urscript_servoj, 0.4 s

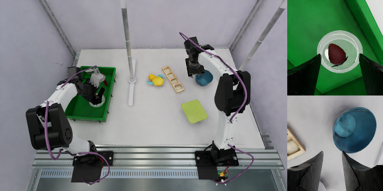R joints 13 119 102 -54 19 6, 444 -254 104, 37 -25 -89, 2 -96 28, 34. L joints 9 88 56 -35 21 43, 320 321 73, 41 -30 -86, -60 -80 -1, 69. Camera -118 20 847, 50 3 -87, 0 -100 -4
servoj([0.2310, 2.0752, 1.7802, -0.9389, 0.3354, 0.1029]) # right
rq_move(153) # right
servoj([0.1643, 1.5313, 0.9742, -0.6173, 0.3607, 0.7507]) # left
rq_move(48) # left

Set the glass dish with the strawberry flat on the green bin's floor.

servoj([0.1647, 1.5583, 0.9254, -0.5293, 0.4010, 0.7548]) # left
rq_move(169) # left
